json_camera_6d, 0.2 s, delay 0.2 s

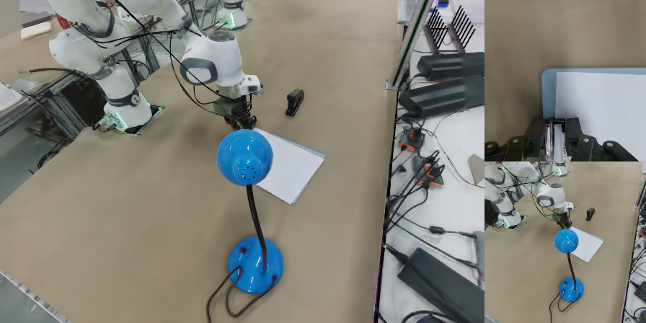R 2 -98 917, 16 66 73, 79 35 -49, 24. Camera 648, -12 -65 -75
{"arm": {"position": [0.002, -0.098, 0.917], "rotation": [0.585, -0.664, 0.466, 0.795, 0.353, -0.494], "gripper": 0.024}}

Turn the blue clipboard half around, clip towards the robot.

{"arm": {"position": [0.004, -0.095, 0.918], "rotation": [0.581, -0.663, 0.472, 0.798, 0.350, -0.492], "gripper": 0.015}}
